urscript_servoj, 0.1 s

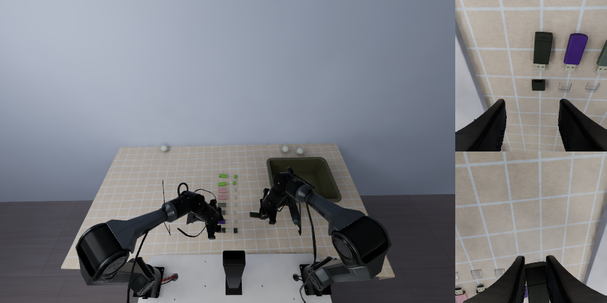R joints 25 91 -55 19 64 107, 206 -131 104, -16 23 -96, -99 0 16, 19. L joints -41 87 -49 -26 45 -117, 170 43 95, -6 -37 -93, 100 -1 -6, 41. Camera -70 9 866, 62 0 -78, -1 -100 -1
servoj([0.4336, 1.5819, -0.9532, 0.3338, 1.1131, 1.8684]) # right
rq_move(207) # right
servoj([-0.7213, 1.5220, -0.8521, -0.4520, 0.7778, -2.0445]) # left
rq_move(150) # left

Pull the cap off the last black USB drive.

servoj([0.5364, 1.6337, -0.9592, 0.4111, 1.0717, 1.9065]) # right
rq_move(255) # right
rq_move(148) # left
